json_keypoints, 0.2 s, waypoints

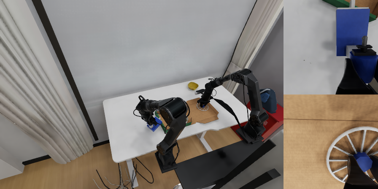R 349 -213 20, -2 -1 -100, 8 -100 1, 25. L 221 320 154, 13 -27 -95, -88 -48 2, 34. Camera -323 530 961, 70 -20 -69, -28 -96 -1
{"right": {"points": [351.5, -212.4, 139.6, 347.6, -190.8, 19.5, 351.1, -235.9, 19.8]}, "left": {"points": [205.4, 352.8, 268.7, 197.7, 307.2, 154.8, 244.8, 332.9, 154.0]}}

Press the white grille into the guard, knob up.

{"right": {"points": [348.8, -205.7, 184.3, 345.5, -190.0, 64.3, 348.2, -221.6, 64.3]}, "left": {"points": [205.5, 352.9, 268.6, 203.7, 310.5, 154.6, 238.9, 329.7, 153.9]}}
